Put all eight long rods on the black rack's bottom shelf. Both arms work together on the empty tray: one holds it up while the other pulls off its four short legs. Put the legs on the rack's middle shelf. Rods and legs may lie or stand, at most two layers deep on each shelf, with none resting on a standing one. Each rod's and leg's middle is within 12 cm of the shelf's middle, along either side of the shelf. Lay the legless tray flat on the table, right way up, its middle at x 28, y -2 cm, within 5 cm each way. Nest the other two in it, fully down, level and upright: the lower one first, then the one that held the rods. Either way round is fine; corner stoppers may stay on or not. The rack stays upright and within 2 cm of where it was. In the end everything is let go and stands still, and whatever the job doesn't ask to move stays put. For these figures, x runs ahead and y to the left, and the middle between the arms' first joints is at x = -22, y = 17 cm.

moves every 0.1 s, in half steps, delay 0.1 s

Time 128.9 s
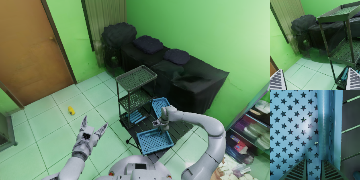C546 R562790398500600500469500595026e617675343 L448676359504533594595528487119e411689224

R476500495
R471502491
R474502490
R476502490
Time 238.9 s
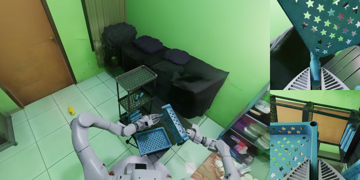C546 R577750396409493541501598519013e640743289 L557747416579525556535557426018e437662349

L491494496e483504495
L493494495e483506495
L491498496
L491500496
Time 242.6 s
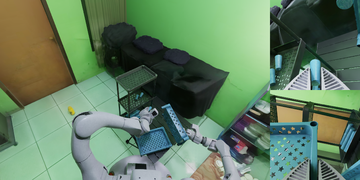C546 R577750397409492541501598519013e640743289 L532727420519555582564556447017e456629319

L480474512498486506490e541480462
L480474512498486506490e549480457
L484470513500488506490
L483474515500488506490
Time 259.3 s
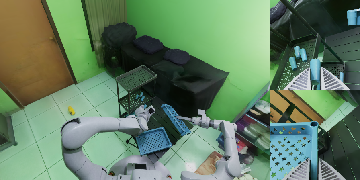C546 R597753420417536542553572544013e639731315 L521716414511556582566557452017e450624305

R514500529509498482490 L471508512495486507490e546490482
R512496529509498482490e502478512 L474508516498488506490e550490481
R512498529509498482490e503478510 L484502519500490506490
R520488531514500482490 L483504521498490506490
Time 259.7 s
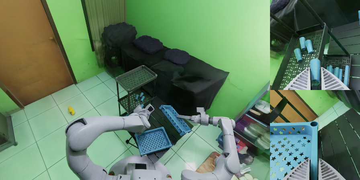C546 R599755425421544542561563548013e638728318 L516717417502559581568559456017e457623304

R518494531512500481490 L482508523497492503490
R517504528508500480490 L483510526497494503490
R512502530510498480490 L492510527e526502506
R510502530510498480490 L495508528e526502506
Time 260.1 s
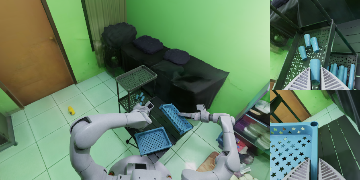C546 R603755431427551545568551552013e638726320 L513719422497561579569559458017e461624306

R510504530510498480490 L498500532
R511504528510498480490 L500498532
R512504530510498480490 L498504532
R512506530510498480490 L498504532
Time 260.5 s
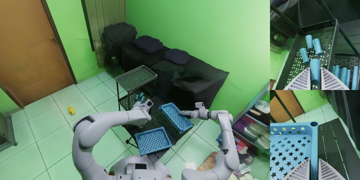C546 R605757435433557548573540556013e637725322 L513719427497560580569559458017e464625308

R510504530509498482490 L497506529
R511504528509498482490 L497506529
R512502529510498480490 L496506531
R511504528508498480490 L497506529
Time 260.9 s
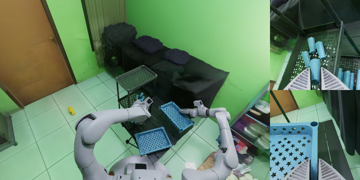C546 R608758441441563551577525559013e636724324 L512720433497560580569559458017e465626312

R509502525507500483490 L498506527
R505500519507500488490 L498504521
R508502518507498488490 L498506516
R510504517505498487490 L498508516
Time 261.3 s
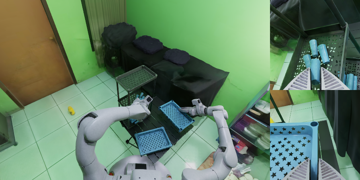C546 R609759445447566553579515560013e636724325 L512721437497560580569559458017e466627315

R508504518504500489490 L498510516
R505500515506500491490 L499506514
R503502510505500493490 L501506513
R506504507502500494490 L501506513
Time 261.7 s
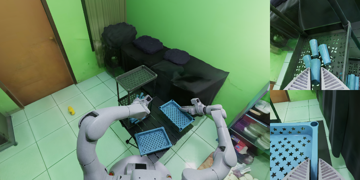C546 R610759448451567555579509561013e635724326 L512722439497561579569559458017e467628317

R506502507 L499508513
R506500507501500496490 L500508511
R503500508502500494490 L500506511
R504502506 L501502509e495506513
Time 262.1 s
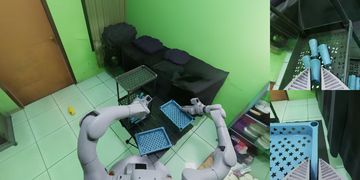C546 R611760449452568555579506561013e635724326 L512724441497561579569559458017e467629319

R501500503 L502500507502500501518e494504510
L499500504502500501518
L497498503502500501515
R504502501 L499496502
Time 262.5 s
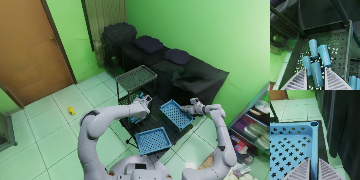C546 R610760449452568555579506561013e635724326 L512725441497561579569559458033e466629320

R504502501 L500496504
L501496503
L501496503
L500496504
L500498504
L501494503
L501490503
L499488504
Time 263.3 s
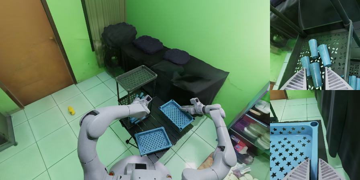C546 R611760449453568556579505561013e635724326 L512724441497560580569559458034e466629320

L499488504
L499490502
L501488503
L501488503
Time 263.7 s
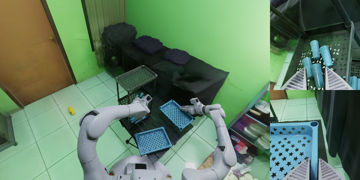C546 R611760449453569556579505561013e635724326 L512723441497560580569559458034e466629319

L499488502
L500490500
L500490500
L502490501
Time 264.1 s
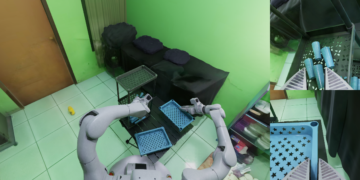C546 R611760449453569556579505561013e635724326 L512721441497560580569559458034e466629319

L502492501
L500496500
hold
hold
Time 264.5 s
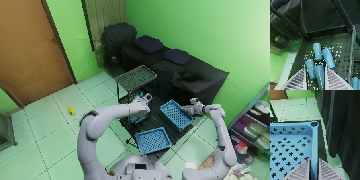C546 R611760449453569556579505561013e635724326 L512720442497560580569559458034e466629318

hold
L500498489500500500507
L501498477500500500507
L501496470
L502494473
L502492473
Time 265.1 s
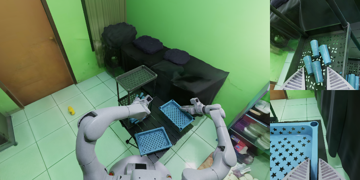C546 R611760449453569556579505561013e635724326 L512720436497560580569559458040e465627315

L502494473
L501494470
L501494470
L500492472
